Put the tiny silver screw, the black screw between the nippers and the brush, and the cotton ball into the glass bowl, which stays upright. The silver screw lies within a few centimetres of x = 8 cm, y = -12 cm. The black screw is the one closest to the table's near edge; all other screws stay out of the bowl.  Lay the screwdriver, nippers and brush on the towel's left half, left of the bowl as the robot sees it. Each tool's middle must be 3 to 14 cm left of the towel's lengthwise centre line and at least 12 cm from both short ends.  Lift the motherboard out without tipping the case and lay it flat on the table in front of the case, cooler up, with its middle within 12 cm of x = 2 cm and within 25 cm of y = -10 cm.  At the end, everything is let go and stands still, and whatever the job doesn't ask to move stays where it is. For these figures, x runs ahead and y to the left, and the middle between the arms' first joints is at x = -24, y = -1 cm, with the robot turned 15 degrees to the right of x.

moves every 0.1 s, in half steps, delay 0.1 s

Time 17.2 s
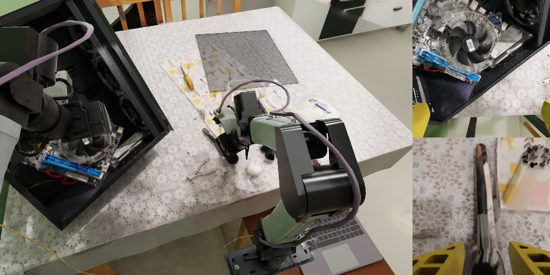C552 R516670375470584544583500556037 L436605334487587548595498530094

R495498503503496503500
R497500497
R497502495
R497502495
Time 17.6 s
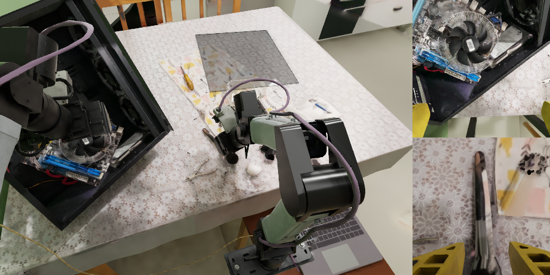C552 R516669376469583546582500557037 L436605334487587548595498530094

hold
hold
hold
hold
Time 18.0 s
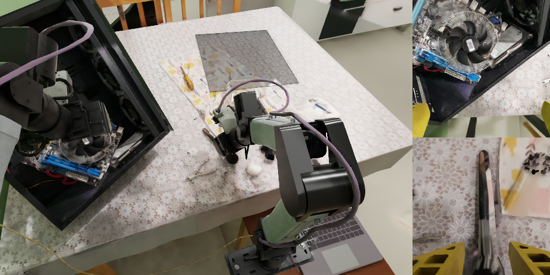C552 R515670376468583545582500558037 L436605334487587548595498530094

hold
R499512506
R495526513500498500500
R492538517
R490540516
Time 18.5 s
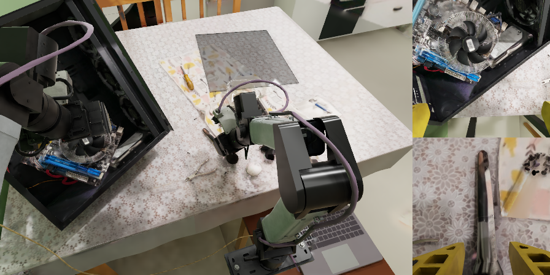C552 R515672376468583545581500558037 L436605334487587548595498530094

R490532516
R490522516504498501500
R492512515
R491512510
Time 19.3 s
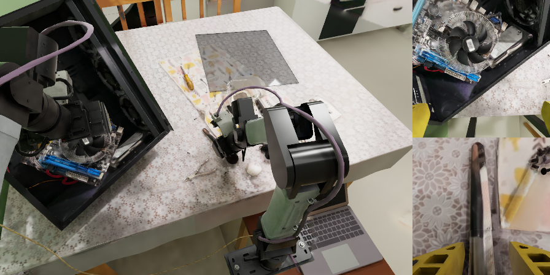C552 R514679380467583545581500558037 L436605334487587548595498530094

R491514502
R492508500
R492504500
R494504501
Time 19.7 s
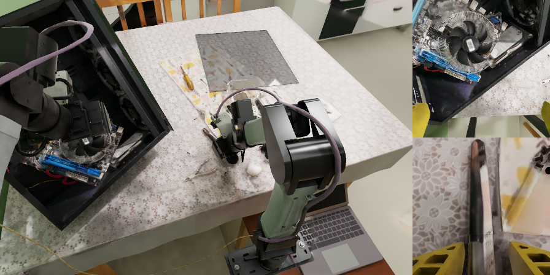C552 R514680380467583545581500559037 L436605334487587548595498530094

R494506499
R494506499
R494504499
R498504500
hold
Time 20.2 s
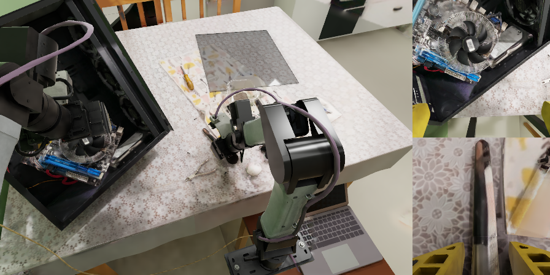C552 R513681380467583545580500559037 L436605334487587548595498530094

hold
hold
hold
hold
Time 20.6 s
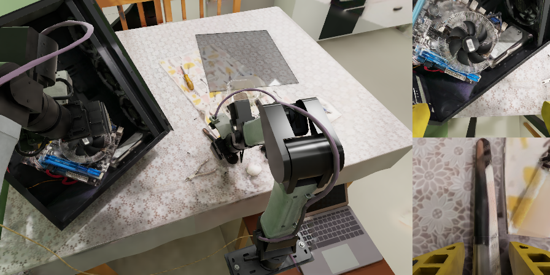C552 R513681380467583545581501559037 L436605334487587548595498530094

R501498502500500498495
R501498502500500498495
R501498502500500498495
R501498502500500498495
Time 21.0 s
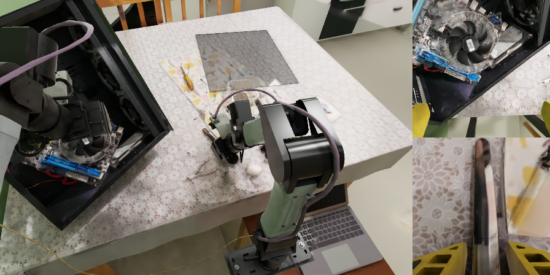C552 R513681380467583545581501559033 L436605334487587548595498530094

R500498502500500500495
R500498502500500500495
R500498502500500500495
R500498502500500500495
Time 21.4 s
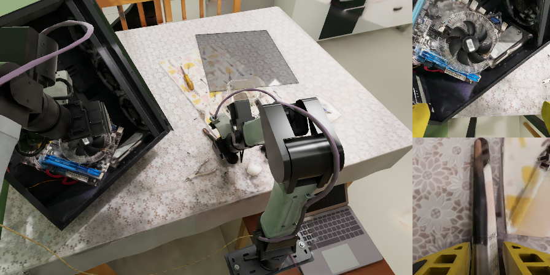C552 R513681380467583545581500559026 L436605334487587548595498530094

R500498502500500500495
R500498500500500500495
R500498500500500500495
R500500500500500500495
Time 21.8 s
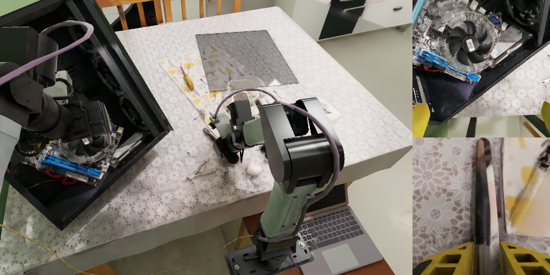C552 R513681380467583545581500559021 L436605334487587548595498530094

R500500500500500500495
R500488500500500500509
R500476500
R503452497
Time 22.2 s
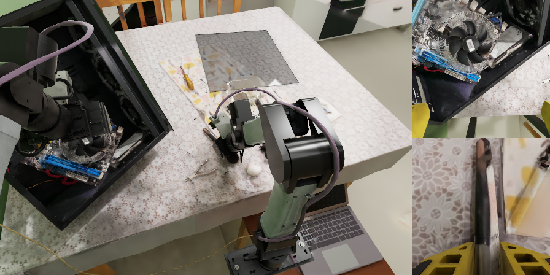C552 R513681380467584544581500559021 L436605334487587548595498530094

R505430495
R505424495
R505434495
R506464491
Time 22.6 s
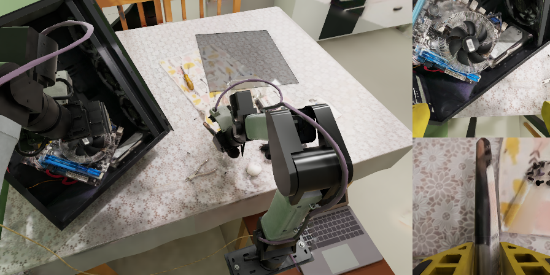C552 R513672380467583545581500559021 L436605334487587548595498530094

R505486487
R504490491
R502488499
R502486500
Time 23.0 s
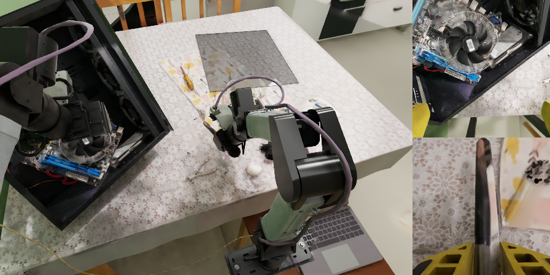C552 R513671379468584543581501559021 L436605334487587548595498530094

R501484502506498501500
R501484504506498501500
R501490502
R500496500
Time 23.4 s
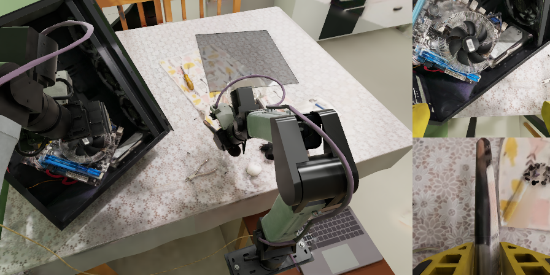C552 R513669379468584544581500559021 L436605334487587548595498530094

hold
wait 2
R494494515501502502500
R493486529501506502500
R486470567503512503500
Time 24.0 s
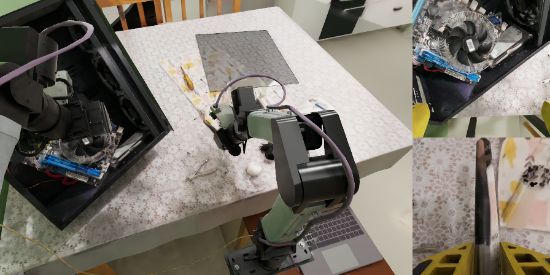C552 R513668379467583545581500559021 L436605334487587548595498530094

R479462596505518503500
R475462624503526503500
R474466634501532502500
R472478643501536502500
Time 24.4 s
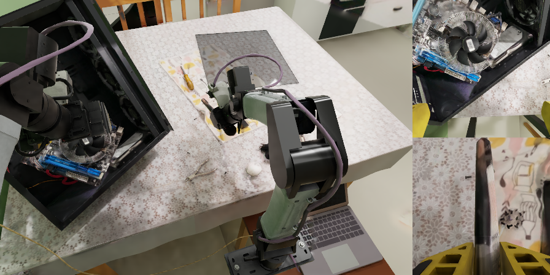C552 R510659396468579553584498554021 L436605334487587548595498530094

R473488648501538502500
R475512648501540502500
R475530650501540502500
R477546649501540502500
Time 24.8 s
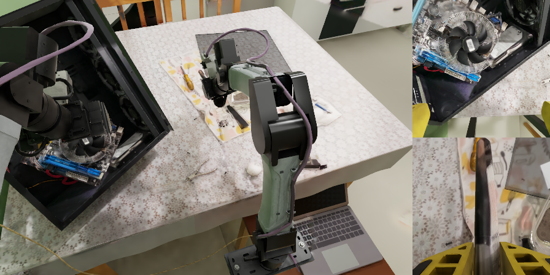C552 R504653422474575561591498541021 L436605334487587548595498530094

R476556646501540502500
R479558633502538500500
R482560619502536500500
R487566587500530500500
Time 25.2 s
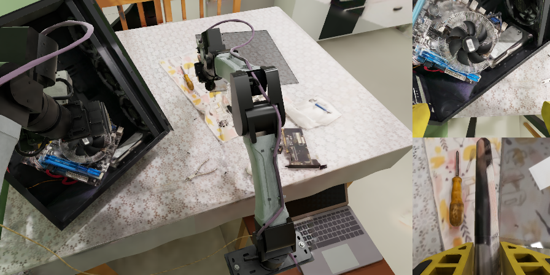C552 R499658447482571568596499526021 L436605334487587548595498530094

R493574564496524499500
R499586541492518498500
R498592533493514496500
R501594523493510496500
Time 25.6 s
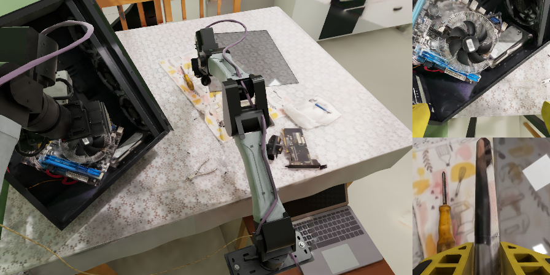C552 R497663459486569571598500518021 L436605334487587548595498530094

R499590520493508496500
R501570513495508497500
R503548507497508497500
R504536501497508497500
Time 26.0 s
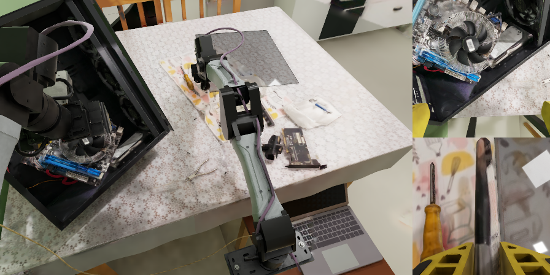C552 R497672461487571570598500517021 L436605334487587548595498530094

R503530503499508498500
R503530503499508498514
R503530503499508498510
R501530502499506498500
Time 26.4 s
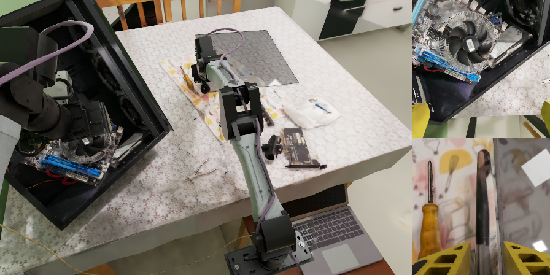C552 R497672462489571570599500516029 L436605334487587548595498530094

R498528500
R496518499
R496504501
hold
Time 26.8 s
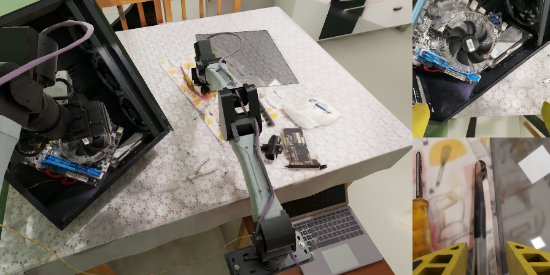C552 R498676461491572569599499514032 L436605334487587548595498530094

hold
hold
hold
hold
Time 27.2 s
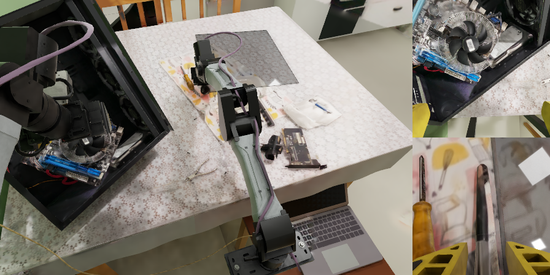C552 R497676462491571570599499514032 L436605334487587548595498530094

R500502498
R502502499
R500502498
R500504498
R500502498
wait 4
R504488493
R505474489
R505444470
R505398460
R503378445501480494500
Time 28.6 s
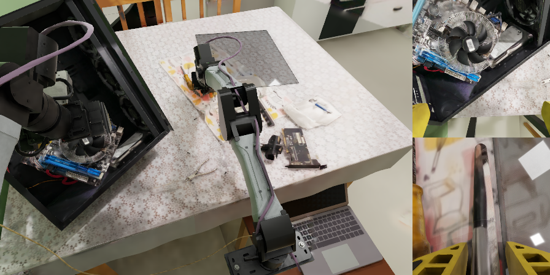C552 R498680458492575566599498514032 L436605334487587548595498530094

R495374443501462488500
R488392427498444481500
R487422407489434477500
R489446389484430474500
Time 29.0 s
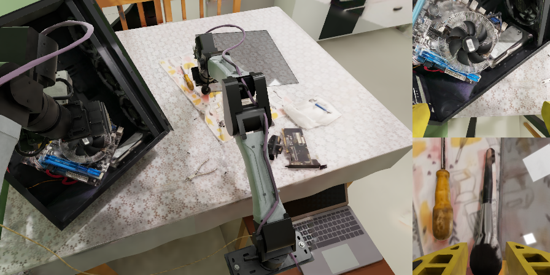C552 R498667448487577562595493529032 L436605334487587548595498530094

R488450386482428473500
R489450382482426471500
R489446380484424474500
R489450374484420480500
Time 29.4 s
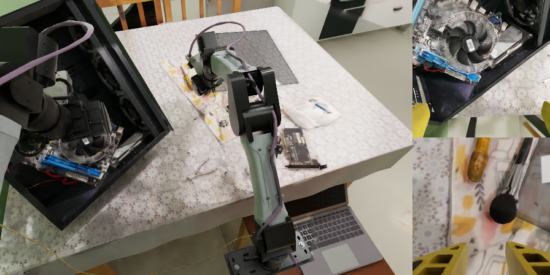C552 R498664433481586547579486559032 L436605334487587548595498530094

R484454367485418486500
R483460362486416490500
R481464362485416494500
R481466362486414497500
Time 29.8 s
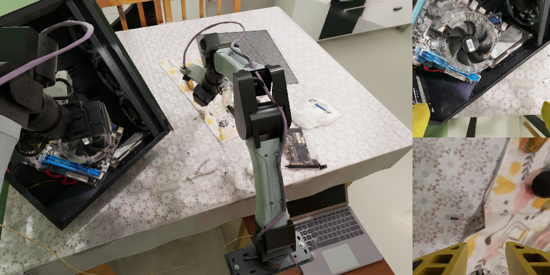C552 R498661415475592530552487585032 L436605334487587548595498530094

R481470362486414499500
R483474356485414501500
R485476355485416505500
R486478351485416511500
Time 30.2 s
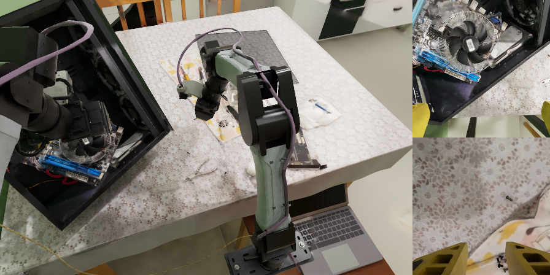C552 R497661397470595512515493599032 L436605334487587548595498530094

R487480347486418517500
R486482344485418521500
R485482346486418525500
R484484360485418527500
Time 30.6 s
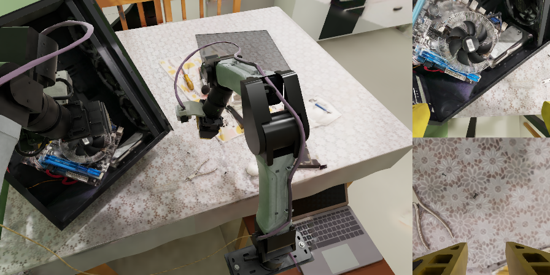C552 R496662377465593492477500597032 L436605334487587548595498530094

R485486371485420527500
R484502393489442522500
R483520406490462516500
R484524430493480513500
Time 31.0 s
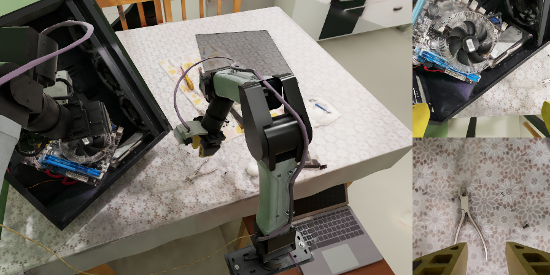C552 R494666361463589474446503584032 L436605334487587548595498530094

R481520459497490512500
R482502481501496513500
R486490489500498510500
R489482487498498508500
